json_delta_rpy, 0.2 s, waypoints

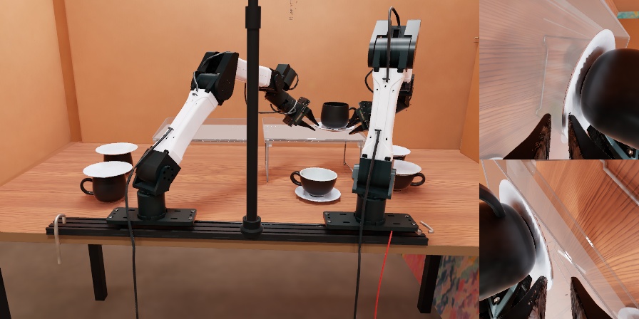R 410 -293 161, 57 56 -60, -53 -30 -79, 18. L 458 -179 160, 18 -77 -61, 16 -59 79, 17. Camera -806 8 443, 95 5 -31, 5 -100 0

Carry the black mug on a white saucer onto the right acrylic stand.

{"right": {"position": {"x": -22.8, "y": -28.1, "z": 48.3}, "rotation": {"roll": -4.5, "pitch": -4.5, "yaw": -0.5}}, "left": {"position": {"x": -17.2, "y": 43.1, "z": 52.1}, "rotation": {"roll": -0.3, "pitch": -0.6, "yaw": 0.4}, "grip": 0.19}}
